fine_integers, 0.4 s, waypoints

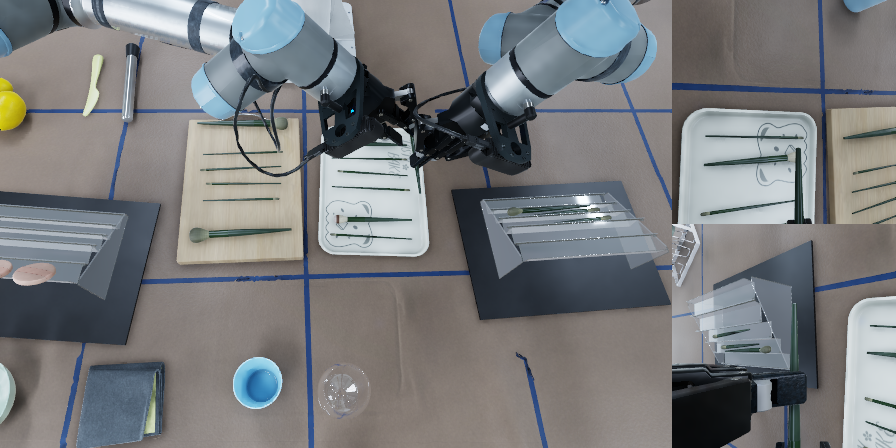R 431 158 224, 1 69 -72, -1 -72 -69, 27. L 478 175 222, 0 -44 -90, -1 -90 44, 7. Camera 847 -13 808, -40 8 -91, 6 100 6
43106,15837,22435,-23780,193,-100,2689,47809,17539,22164,26867,-215,-12,694

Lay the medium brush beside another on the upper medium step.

43093,15082,23283,-23762,60,-72,2710,47823,18121,23316,26813,-240,-14,16
